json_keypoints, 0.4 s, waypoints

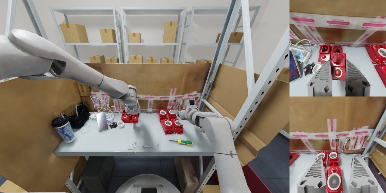R 500 -249 146, 87 0 -50, 0 -100 0, 119. L 514 111 109, 57 3 -82, 4 -100 -1, 61. Base. Camera -117 26 618, 88 0 -48, 0 -100 0
{"right": {"points": [395.8, -248.5, 205.5, 500.0, -179.2, 145.9, 499.9, -317.9, 145.8]}, "left": {"points": [445.6, 107.5, 207.9, 515.2, 70.5, 108.8, 512.2, 151.3, 109.5]}, "base": [0.0, 0.0, 0.000]}

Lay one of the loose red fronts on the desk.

{"right": {"points": [395.8, -248.2, 205.5, 500.1, -179.1, 145.8, 499.8, -317.8, 146.1]}, "left": {"points": [379.3, 117.3, 151.7, 447.6, 87.1, 53.2, 447.8, 146.9, 53.1]}, "base": [-1.2, 0.7, 0.000]}
